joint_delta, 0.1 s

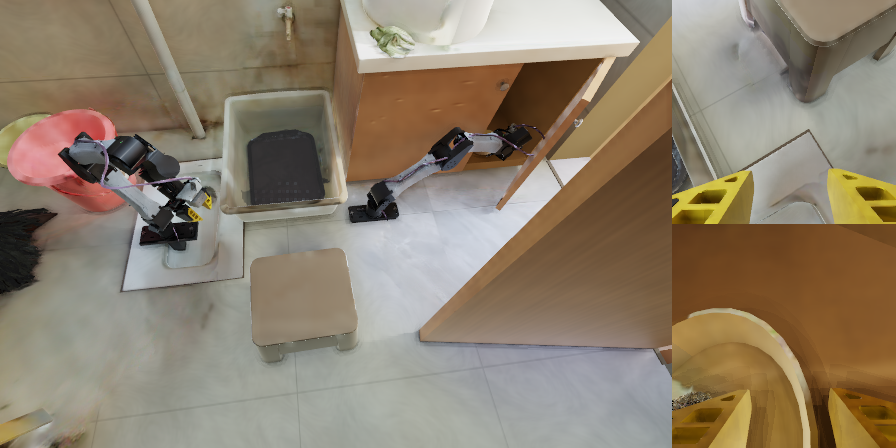R joints -76 151 131 -30 -37 -14, 250 -990 72, 70 -35 -62, -62 -73 -29, 40. L joints -119 65 85 -71 0 1, -129 165 324, -31 -55 -77, -87 49 0, 39. Camera -695 -140 1164, 50 -8 -86, -12 -99 2

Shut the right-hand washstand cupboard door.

R498493535468500503501 L500500500500500500501
